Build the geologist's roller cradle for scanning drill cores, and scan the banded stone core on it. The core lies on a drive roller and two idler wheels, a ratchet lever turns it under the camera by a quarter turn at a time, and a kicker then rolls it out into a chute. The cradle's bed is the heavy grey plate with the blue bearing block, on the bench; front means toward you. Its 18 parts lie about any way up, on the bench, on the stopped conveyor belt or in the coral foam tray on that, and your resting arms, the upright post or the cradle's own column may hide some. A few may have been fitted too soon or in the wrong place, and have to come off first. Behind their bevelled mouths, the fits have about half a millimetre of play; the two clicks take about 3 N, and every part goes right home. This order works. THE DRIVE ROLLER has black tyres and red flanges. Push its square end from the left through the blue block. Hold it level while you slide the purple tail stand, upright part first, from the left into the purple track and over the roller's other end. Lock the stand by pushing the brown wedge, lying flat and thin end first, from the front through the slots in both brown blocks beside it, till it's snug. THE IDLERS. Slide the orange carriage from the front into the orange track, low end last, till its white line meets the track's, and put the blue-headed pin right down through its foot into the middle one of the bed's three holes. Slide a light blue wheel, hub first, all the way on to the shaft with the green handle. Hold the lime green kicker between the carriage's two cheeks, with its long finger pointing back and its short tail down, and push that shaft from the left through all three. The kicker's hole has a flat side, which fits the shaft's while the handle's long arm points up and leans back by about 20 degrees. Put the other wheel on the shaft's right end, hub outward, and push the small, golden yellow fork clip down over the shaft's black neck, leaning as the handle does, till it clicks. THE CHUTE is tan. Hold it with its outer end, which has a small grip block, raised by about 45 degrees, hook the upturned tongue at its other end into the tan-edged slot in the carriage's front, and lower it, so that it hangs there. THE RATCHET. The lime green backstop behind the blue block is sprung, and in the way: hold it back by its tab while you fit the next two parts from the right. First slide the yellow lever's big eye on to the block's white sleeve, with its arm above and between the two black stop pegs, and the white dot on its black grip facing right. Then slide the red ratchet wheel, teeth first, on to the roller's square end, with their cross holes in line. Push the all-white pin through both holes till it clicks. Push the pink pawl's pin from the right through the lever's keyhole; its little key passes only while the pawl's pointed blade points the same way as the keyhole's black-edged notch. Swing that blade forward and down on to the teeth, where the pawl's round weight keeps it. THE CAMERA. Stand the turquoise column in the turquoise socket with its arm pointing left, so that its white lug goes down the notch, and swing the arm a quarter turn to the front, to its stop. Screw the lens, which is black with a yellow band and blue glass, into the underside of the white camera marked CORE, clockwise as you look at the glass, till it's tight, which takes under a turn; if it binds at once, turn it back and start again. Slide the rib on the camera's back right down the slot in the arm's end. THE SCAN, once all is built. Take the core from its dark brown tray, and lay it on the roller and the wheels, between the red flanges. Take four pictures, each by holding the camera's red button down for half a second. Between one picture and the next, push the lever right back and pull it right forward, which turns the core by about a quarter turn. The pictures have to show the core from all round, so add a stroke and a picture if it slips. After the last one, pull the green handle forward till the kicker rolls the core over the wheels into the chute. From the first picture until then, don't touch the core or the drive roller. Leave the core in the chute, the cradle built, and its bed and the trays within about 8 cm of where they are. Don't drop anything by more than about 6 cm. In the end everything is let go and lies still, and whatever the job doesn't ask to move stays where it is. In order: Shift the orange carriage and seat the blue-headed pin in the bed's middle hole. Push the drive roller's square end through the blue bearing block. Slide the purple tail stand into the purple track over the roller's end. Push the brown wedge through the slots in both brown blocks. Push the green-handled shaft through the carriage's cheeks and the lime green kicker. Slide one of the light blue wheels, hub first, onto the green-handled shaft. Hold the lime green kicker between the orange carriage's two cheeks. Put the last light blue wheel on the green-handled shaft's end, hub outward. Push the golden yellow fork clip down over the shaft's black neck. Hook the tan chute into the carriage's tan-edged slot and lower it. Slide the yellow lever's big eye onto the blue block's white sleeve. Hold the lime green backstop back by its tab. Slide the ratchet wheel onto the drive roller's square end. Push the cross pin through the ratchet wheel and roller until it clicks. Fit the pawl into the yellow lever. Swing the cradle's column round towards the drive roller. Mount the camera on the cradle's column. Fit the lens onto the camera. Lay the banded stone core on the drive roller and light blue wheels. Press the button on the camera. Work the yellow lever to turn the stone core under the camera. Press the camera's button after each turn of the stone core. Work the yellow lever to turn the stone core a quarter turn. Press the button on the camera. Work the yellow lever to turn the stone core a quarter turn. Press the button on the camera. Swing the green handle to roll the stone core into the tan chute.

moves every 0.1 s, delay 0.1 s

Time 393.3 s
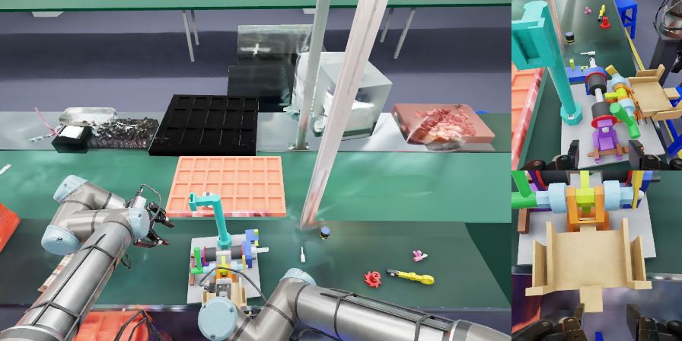C547 R483720310500597525600499503049 L434694364565576500495505400056

R521486501498509498489 L506501513502506505476
R522487501498509498490 L506501513502506505490
R522488502498509498500 L506501513502506505491
R522488502499509498500 L506501513501506505500
R522489502499510498500 L506502512501506504500
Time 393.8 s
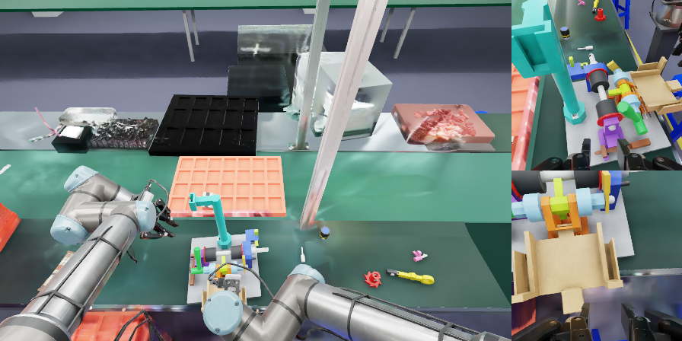C547 R490716310505597523600496493037 L436694368560580497488506401032

R517491502499508498500 L505501509501505503500
R517491501499508498500 L505502509501505503500
R518491502499508498500 L505501510501505504500
R519490502499508498500 L505501511501505504500
R521489502499509498500 L506501511501506504500
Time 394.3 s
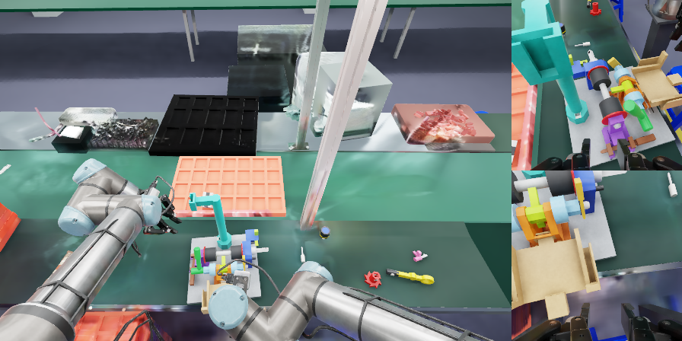C547 R496713311509597521599494484037 L437694371557582495482506402033

R522489502499509498500 L506502512501506504500
R522489502499509498500 L506502512500506504500
R522488502499509498500 L506502512500506505500
R517491502500507498500 L505501509500505504500
R518491502500507498500 L505501509500505504500
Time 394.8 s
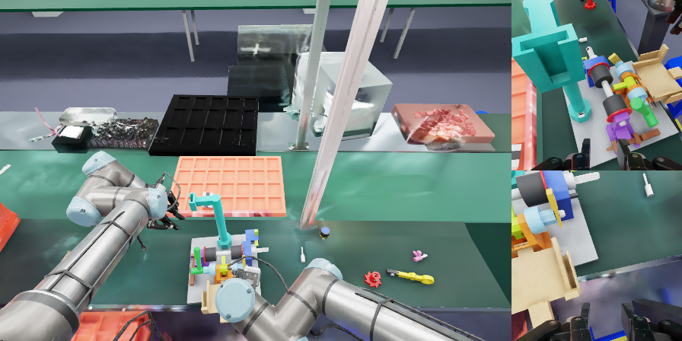C547 R502710312513597519597492476037 L439694374553584492477506403033

R519492502500508498500 L505501509501505504500
R521492503500508498500 L505501511501506504500
R522492503500509497500 L506502511501506504500
R523492503499509497500 L506502512500506504500
R524493503499509497500 L506502512500507504500
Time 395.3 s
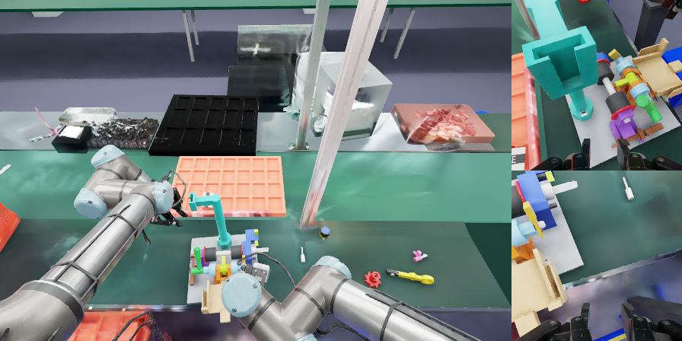C547 R507708312516597518594490469037 L440695377549587490471506404033

R523492503499509497500 L506502512500506504500
R523493503500509497500 L506502512500507504500
R523494504500510497500 L507502512500507504500
R524495504500510497500 L507502511500507504500
R525496504500510497500 L507502511500507504500
